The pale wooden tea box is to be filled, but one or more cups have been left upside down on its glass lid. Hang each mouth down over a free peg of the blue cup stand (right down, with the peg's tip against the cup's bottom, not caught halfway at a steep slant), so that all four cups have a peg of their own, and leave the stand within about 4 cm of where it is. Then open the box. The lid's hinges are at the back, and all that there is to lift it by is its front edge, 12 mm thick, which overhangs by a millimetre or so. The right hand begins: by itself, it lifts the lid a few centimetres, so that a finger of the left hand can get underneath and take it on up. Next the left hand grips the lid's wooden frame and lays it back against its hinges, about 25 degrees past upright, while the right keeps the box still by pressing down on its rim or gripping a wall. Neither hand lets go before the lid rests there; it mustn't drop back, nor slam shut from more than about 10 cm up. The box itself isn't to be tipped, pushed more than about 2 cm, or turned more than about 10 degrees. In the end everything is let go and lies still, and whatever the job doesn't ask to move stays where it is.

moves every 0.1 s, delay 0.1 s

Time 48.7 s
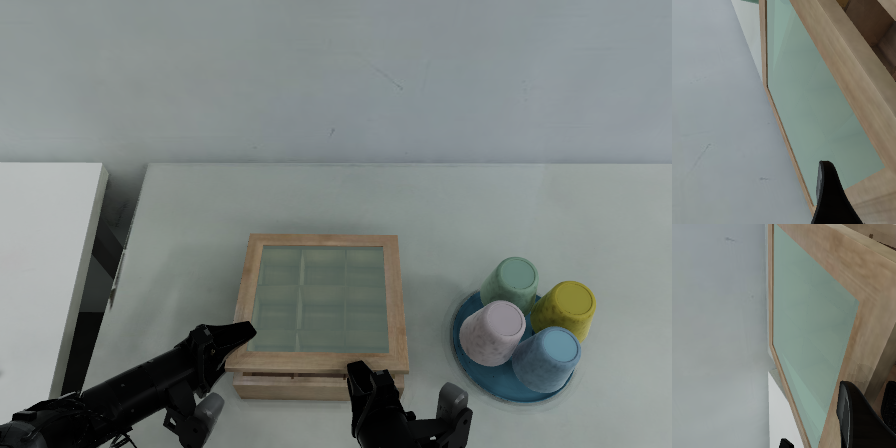C557 R504656296468542585499590456019 L470659307571539558466592480040

R500503477 L499493501496499497500
R500510478 L498484504492498492500
R502519485 L497477507489497488500
R505524506497501499500 L497471510486495484500
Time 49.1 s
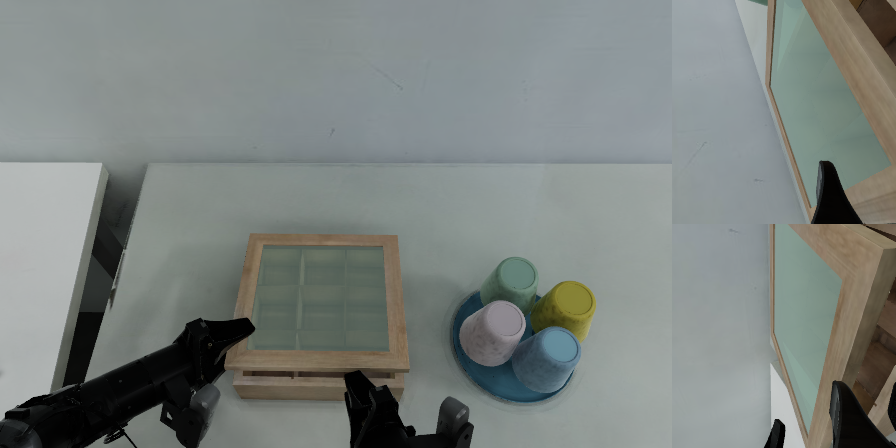C557 R503655292466540585498590457023 L469656308573540556471592473040

R509527522498501498500 L498469511485495483500
R507522521498500498500 L499476508489496487500
R504522513497499498500 L499476510489496487500
R503524507496499498500 L499474512487494485500
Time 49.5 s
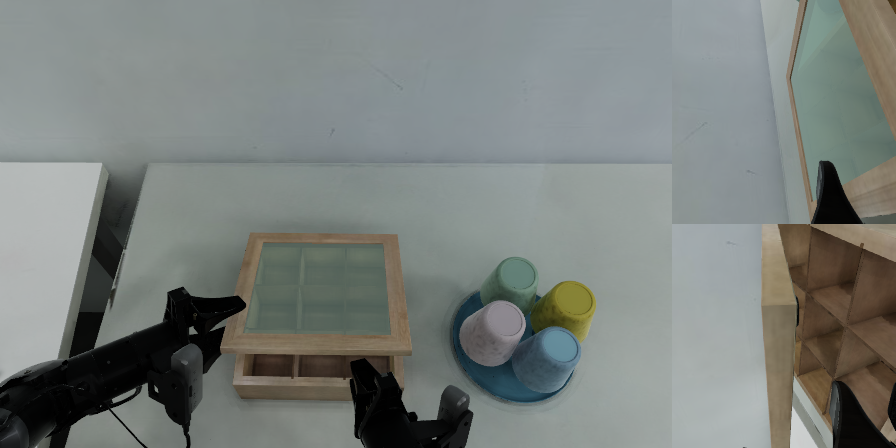C557 R505659297468539586497591458023 L468650311575538555485590458040

R503527503496499497500 L499470516485493483500
R503528499497499497500 L499470517483493482500
R503523497497499497500 L499472519483494482500
R504517497497500498500 L499473520482495481500
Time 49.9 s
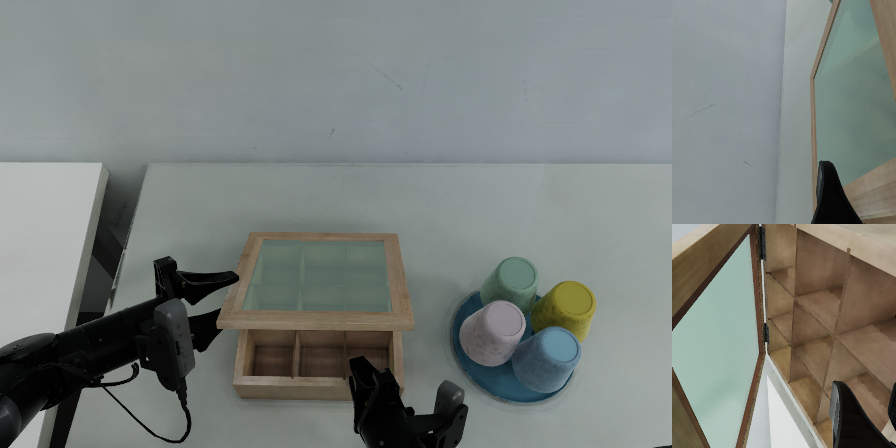C557 R505665299467540586497590457023 L468641317577534554505582442040

R504511498497500498500 L499476521482496481495
R504510498498500497500 L499478522482495481495
R505510498498500497500 L499480522482494482490
R505510498498500497500 L500482523482493482490
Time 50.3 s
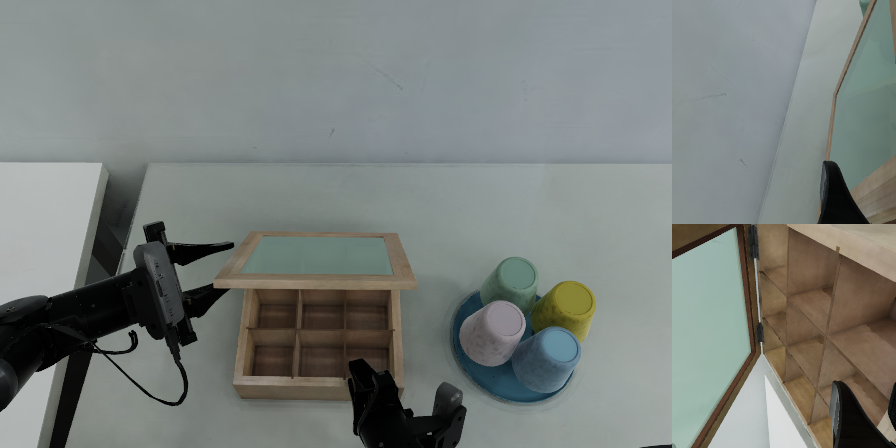C557 R505666299467540586497590457023 L468634324580529552523566428035

R505509498498500497500 L500483526481493483490
R504508498498501497500 L501483529480493483490
R504508498497500498500 L501483533479493484490
R503508498497500498500 L500484535479494486490
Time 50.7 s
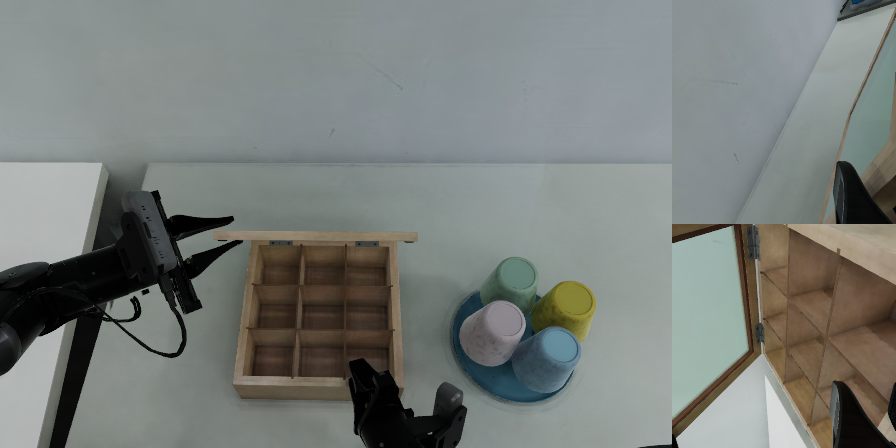C557 R505666299467539586497590457023 L468629332582525552538544419020

R502507498498500498500 L500487537479494487491
R501505498 L499490538478494487495
R501505499 L499493540477493487495
R501505498 L499496542477492486495
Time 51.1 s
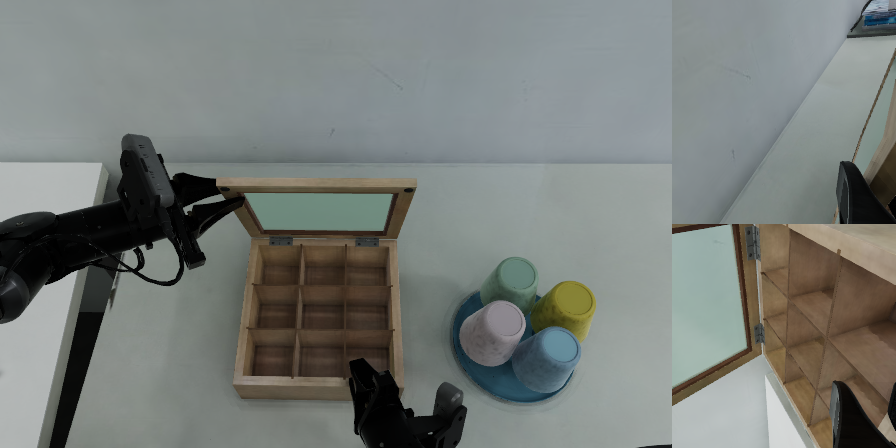C557 R505666299467539586497591458023 L469625344583526550545522414019

R501504498 L499499542478493487505
R501504498 L499502542478494488500
R500504498 L499506541479494489500
R501504499 L499508537481495490500
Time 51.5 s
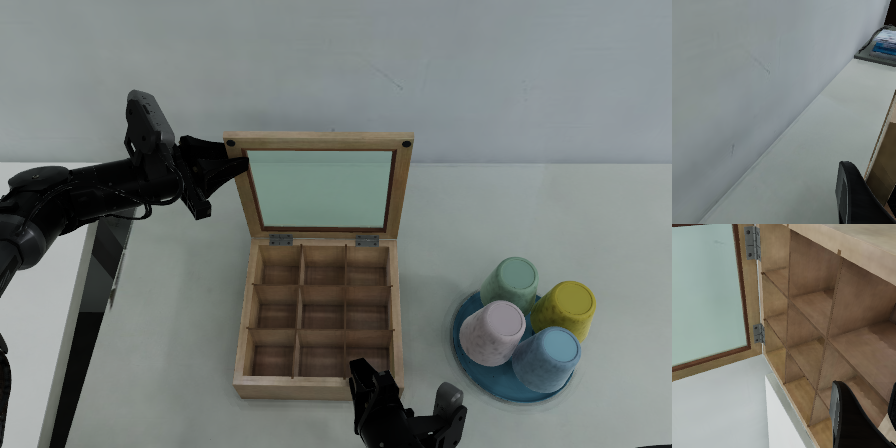C557 R505666299467539586497591458023 L469624358584526548551497414019

R500503499 L499508528485495492500
R500503499 L499509523487496494500
R500503499 L499510519489496495500
R501504498 L499510518490496496500
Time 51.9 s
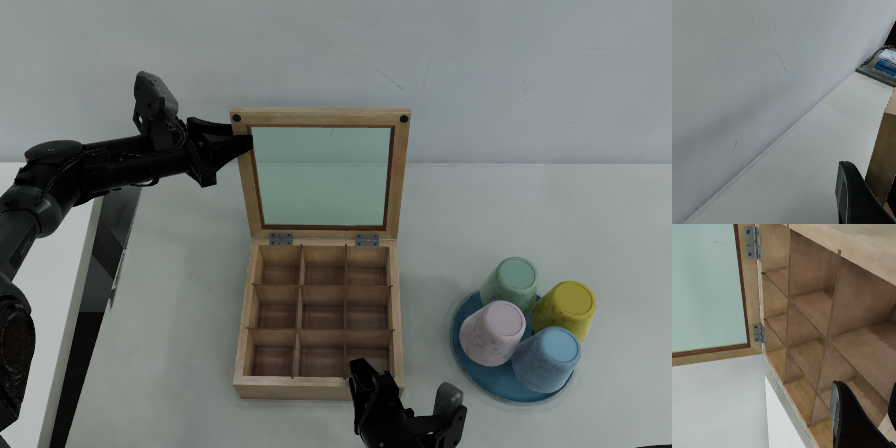C557 R505666299467539586498591458023 L469626367584526547552480417020

R501504498 L499509515491496496500
R500503499 L499509513492496497500
R500503499 L499508511493497498500
R500503499 L499508510493497498500
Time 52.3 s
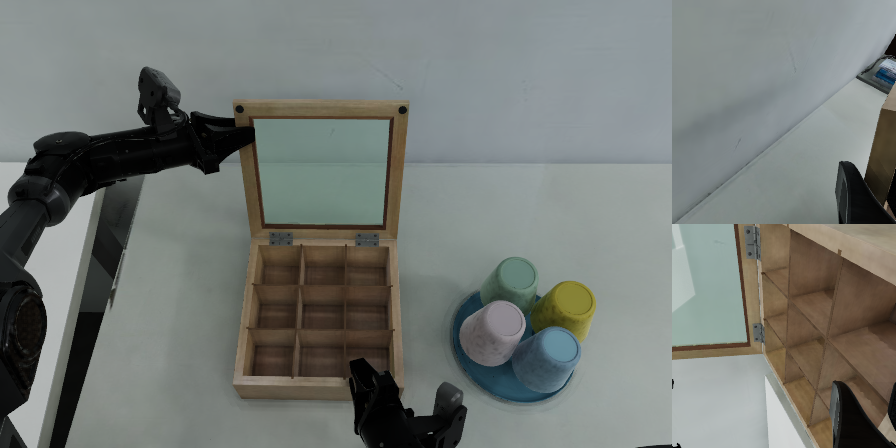C557 R505666299467539586498591458023 L469627371585526547553472420020

R501504499 L499509510493497498500
R501504498 L500508508494497498500
R501504498 L500507506495497499500
R500503499 L499507505495497499500
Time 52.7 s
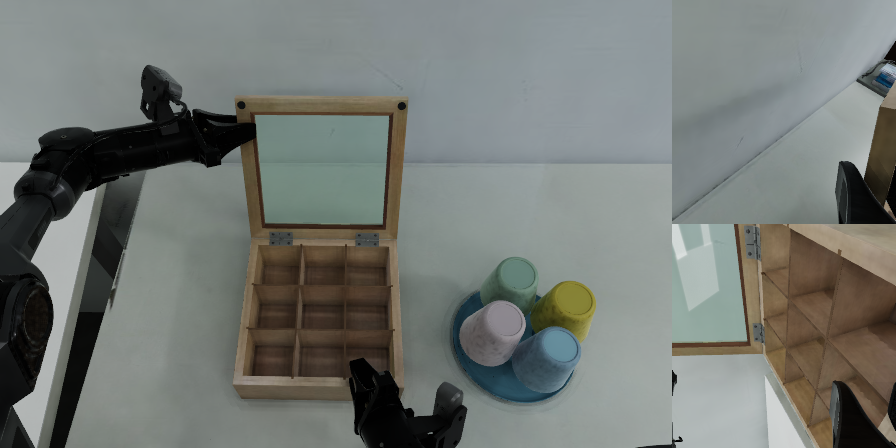C557 R505666299467539586498591458023 L469628373585526547553468421020

R500503499 L499507505496497499500
R500503499 L499506504496497500500
R501504499 L499506503496498500500
R501504498 L499506503496498500500
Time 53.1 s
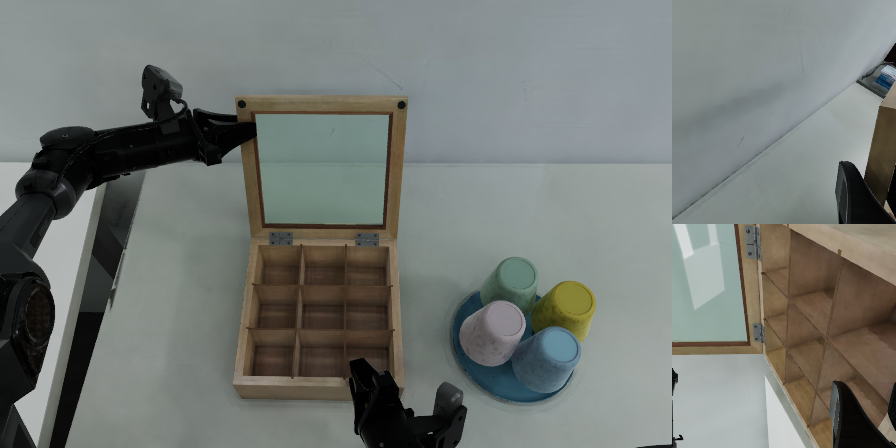C557 R505666299467539586498591458023 L469628374585526547553467422020

R501504498 L499505502497498500500
R500503499 L499505502497498500500
R500503499 L499505501497498500500
R500503499 L500504501497498500500
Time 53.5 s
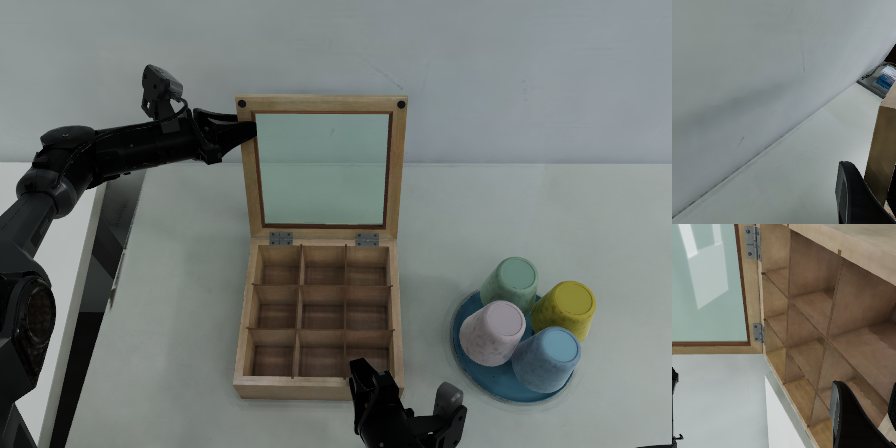C557 R505666299467539586498591458023 L469629374585526547553466422020

R500504498 L500504500
R500504498 L500504500
R500503498 L500504500
R501503499 L500503500
R501504499 L500503500
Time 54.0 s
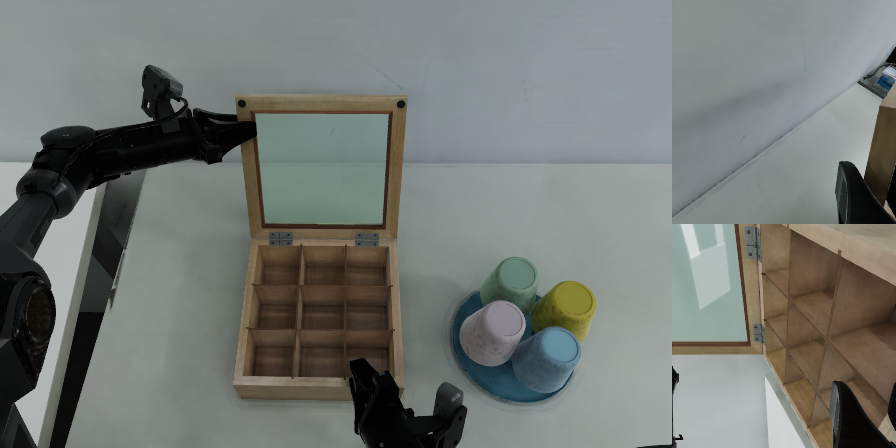C557 R505666299467539586498591458023 L469629374584526547554466423020

R500504498 L500503500
R500503498 L500503500
R500503499 L500503500
R500503499 L500503500
R500503498 L500502500
R500503498 L500502500
R500504499 L500502500
R501504499
R501504498
R500503498
R500503499
R500503499
R500504498
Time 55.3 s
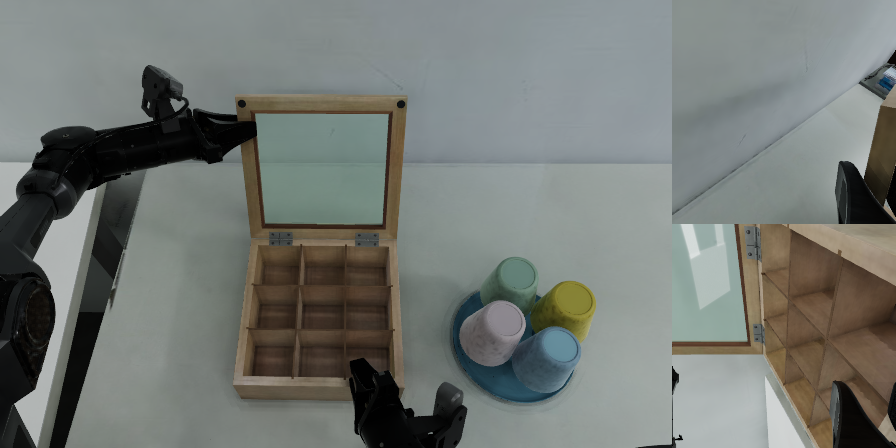C557 R505666299467539586498591458023 L469629374584527548554465424020

R500503499 L500502500500500500524
R500503499 L500501500500500500524
R500504498 L500497500504502501516
R500504498 L501483500509503501500
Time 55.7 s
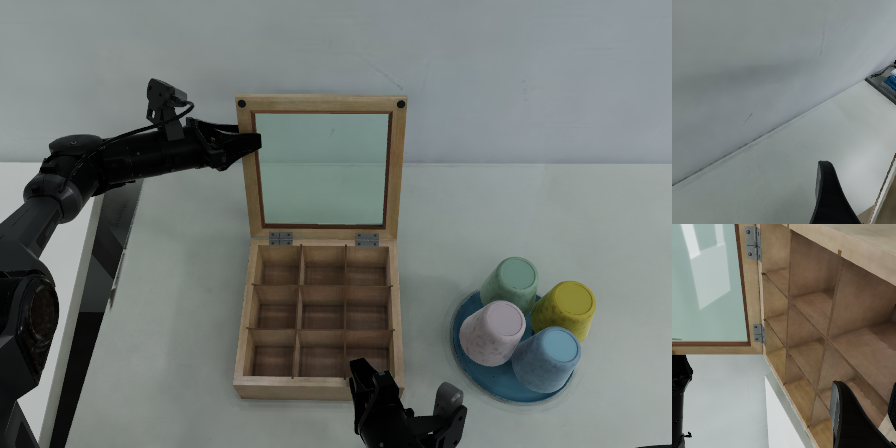C557 R505666299467539586498591458023 L469635375582531548557458429042

R500503499 L501481499510503501500
R501503499 L502483499508503500500
R500503498 L502485499506502500500
R500492498500500500500 L496486496503500499500
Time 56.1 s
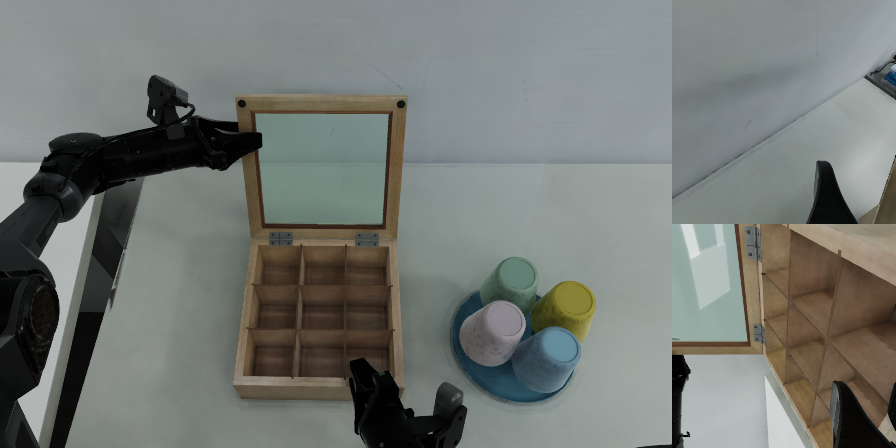C557 R505666299467539586498591458023 L469633375583529547556463426043

R500481498501500500500 L489490493501498499500
R501467496503500500500 L479492488500495500512
R499455496505500501500 L472495485499493500512
R496455498507500503500 L477497488499494500506
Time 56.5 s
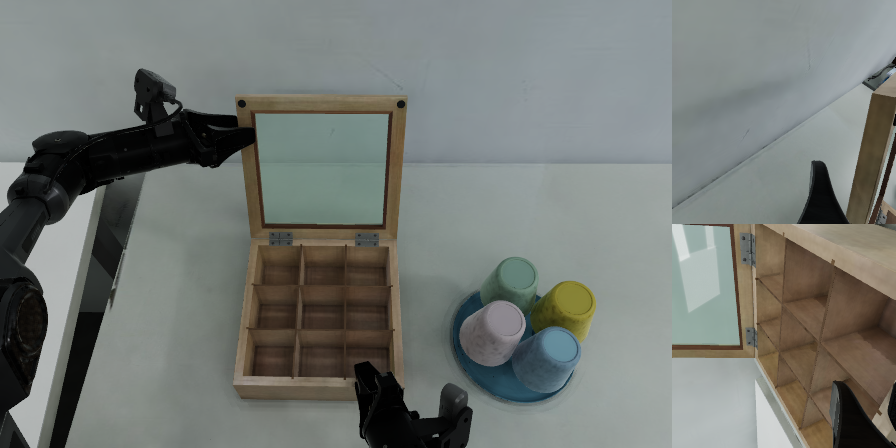C557 R507665298469544585502589455023 L466628372582528550557465426051

R495452501509500505500 L477497489499493499508
R495452501510501505500 L478498489499494499508
R496452502511502506500 L478498489499494499505
R497458504510502506500 L484500492499496500500
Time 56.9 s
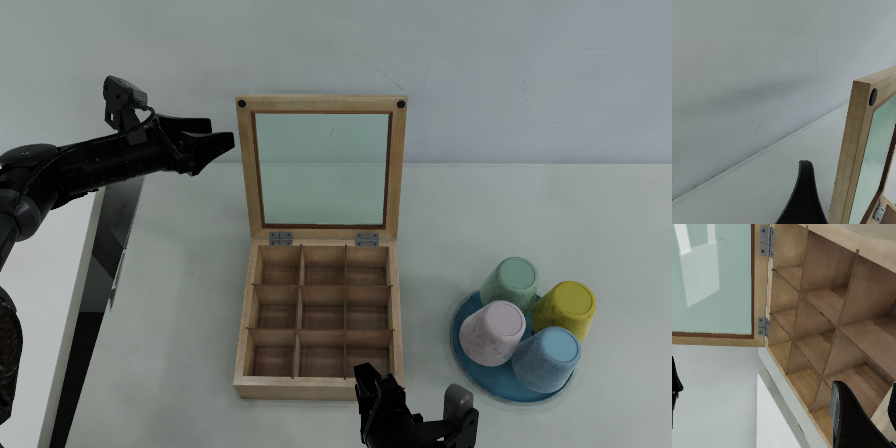C557 R506658295468543585505590456023 L459626369579527555562465429061

R499464505509502506536 L487500493498496500508
R499467505508502506536 L489501493498497500508
R499468505508503506522 L488502493498497499505
R498468505507503506500 L489503494498497499500
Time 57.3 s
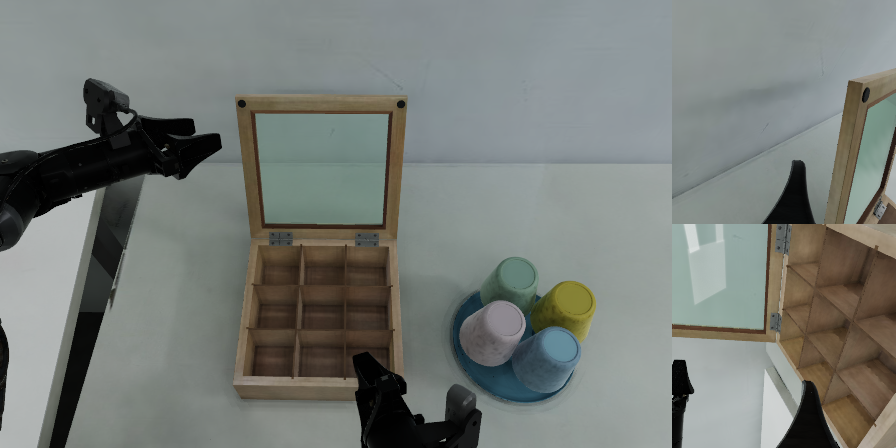C557 R506655295468541585505591458055 L455624367577527558564466431069

R498468505507503506500 L490503494498497499500
R499469505507502506500 L490502494498497500500
R499469505508502506500 L490501494498497500500
R499470505508503506500 L491502496498497500500
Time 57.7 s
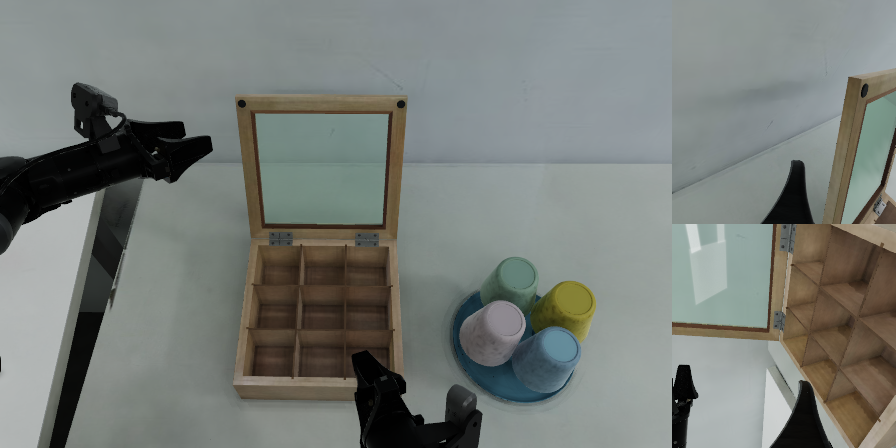C557 R506653294468541586505591459058 L452623365575527560566466433069

R499471506507503506500 L494504497
R500472506507503506500 L496505498
R500474506507503506500 L497506498
R500474506507503506500 L497506499
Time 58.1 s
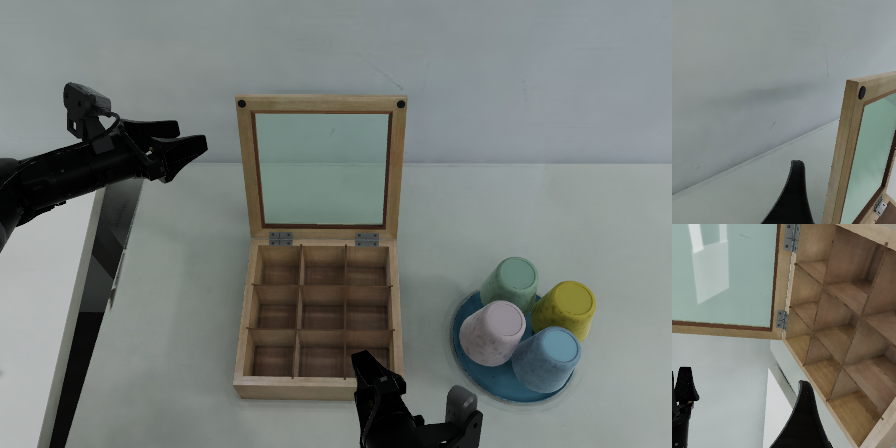C557 R506652294468540586505591459058 L451623365574527561567466434069

R500474506507503506500 L497506499
R500478505506502506500 L497505499
R499485504504501504500 L498504499
R499492502502500502500 L499503500
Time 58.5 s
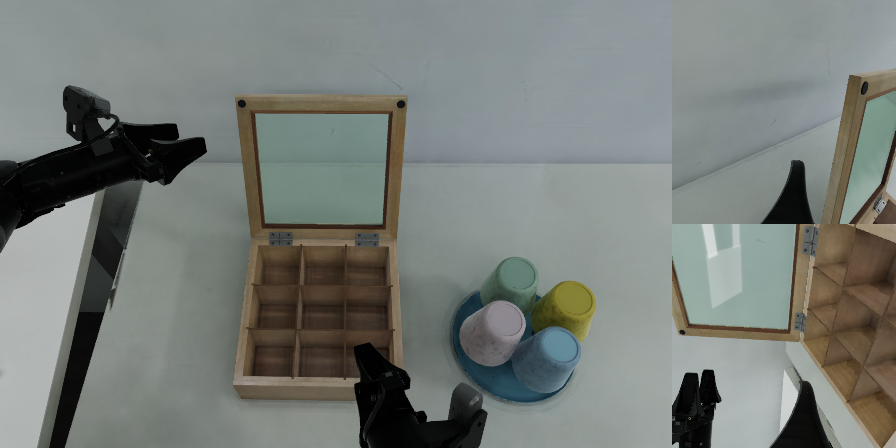C557 R506647295469535588500593463058 L450624364574527561567465435069

R498496501
hold
hold
hold
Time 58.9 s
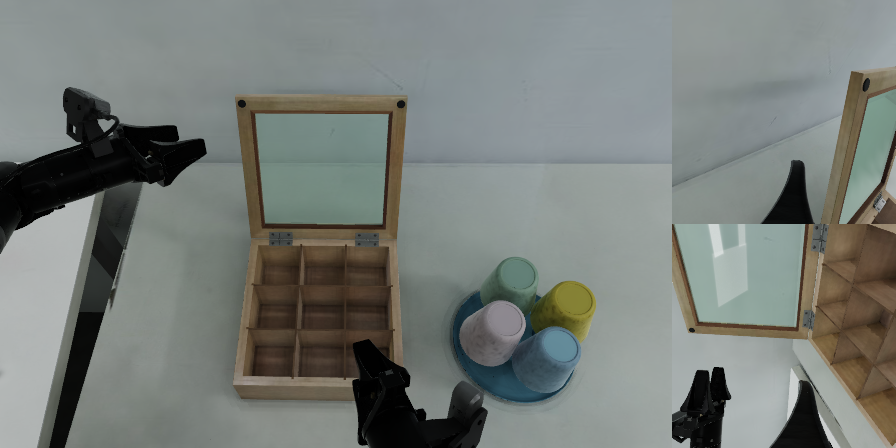C557 R506645295468534589499593464058 L450624364574528561567465435069

hold
hold
hold
hold
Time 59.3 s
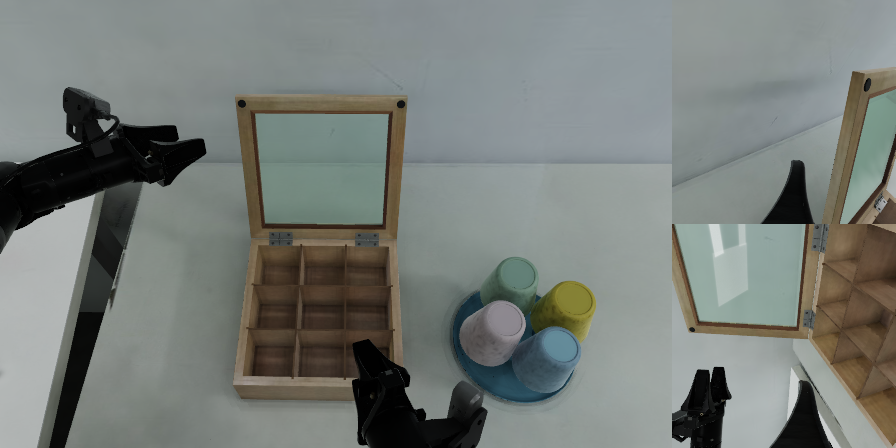C557 R506645295468533589499593464058 L450624364574528561567465435069

hold
hold
hold
hold
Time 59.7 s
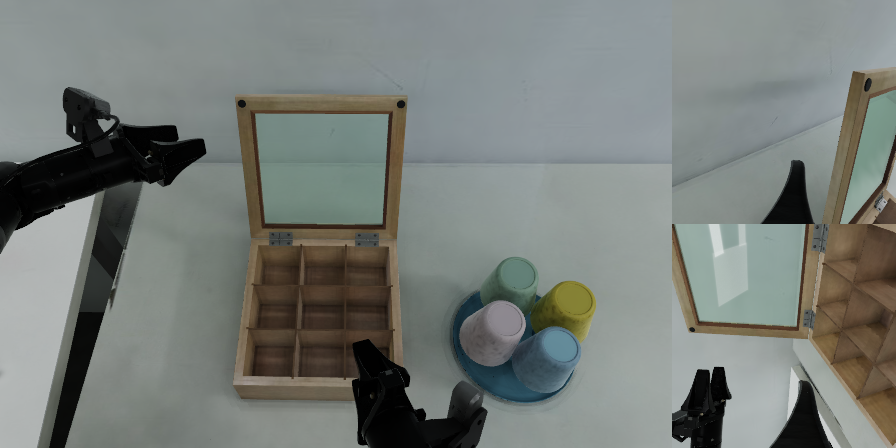C557 R506645295468533589499593464058 L450624364574528561567465435069

hold
hold
hold
hold
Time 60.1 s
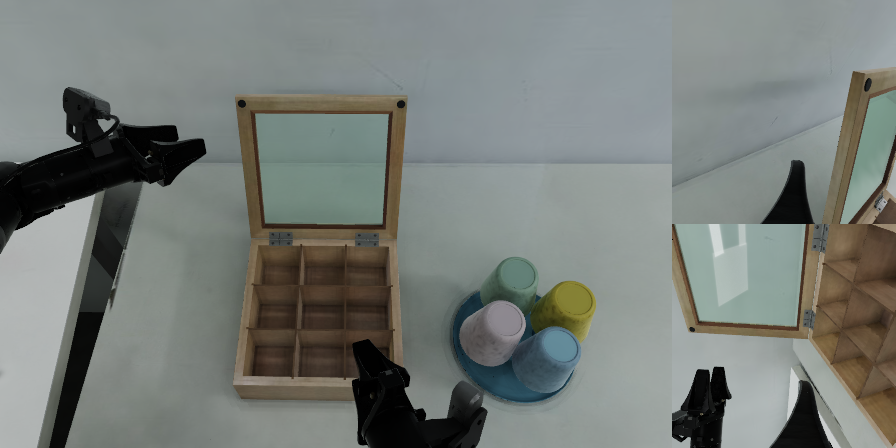C557 R506645295468533589499593464058 L450624364574528561567465435069

done
